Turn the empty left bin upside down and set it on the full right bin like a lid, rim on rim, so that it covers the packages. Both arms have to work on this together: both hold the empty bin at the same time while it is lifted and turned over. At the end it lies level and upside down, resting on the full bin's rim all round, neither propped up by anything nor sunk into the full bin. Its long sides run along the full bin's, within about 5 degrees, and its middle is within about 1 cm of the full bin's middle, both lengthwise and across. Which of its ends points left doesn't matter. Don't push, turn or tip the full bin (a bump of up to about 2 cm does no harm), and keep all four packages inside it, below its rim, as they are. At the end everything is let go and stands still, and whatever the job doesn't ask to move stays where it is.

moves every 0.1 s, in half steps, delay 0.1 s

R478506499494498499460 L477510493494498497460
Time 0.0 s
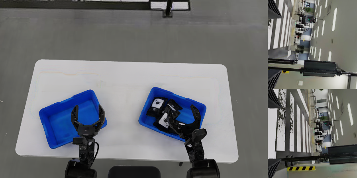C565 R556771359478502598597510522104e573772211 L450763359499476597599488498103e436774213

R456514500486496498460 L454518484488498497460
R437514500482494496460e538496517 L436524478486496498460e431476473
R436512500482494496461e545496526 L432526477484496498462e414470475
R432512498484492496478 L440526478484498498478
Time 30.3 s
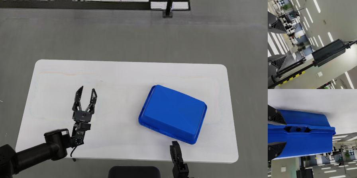C565 R552806317486525596512404526039e621741237 L448765376516478596590544495049e382734271

R500506496
R500506496
R500506496
R500506496
R500504498
hold
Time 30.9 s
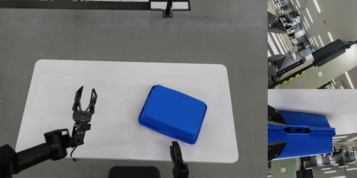C565 R552807317486525596512404527039e621741237 L448765376516478596590544495049e382734271

hold
hold
hold
hold
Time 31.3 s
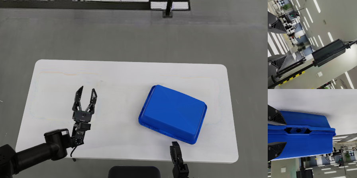C565 R552807317486526596512404527039e621741237 L448765376516478596590544495049e382734271

hold
hold
hold
hold
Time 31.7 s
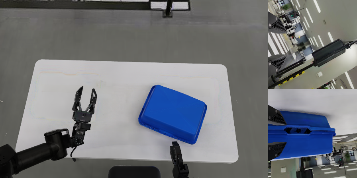C565 R552807317486526596512404527039e621741237 L448765376516478596590544495049e382734271

hold
hold
hold
hold
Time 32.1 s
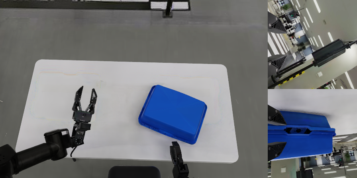C565 R552807317486526596512404527039e621741237 L448765376516478596590544495049e382734271

done
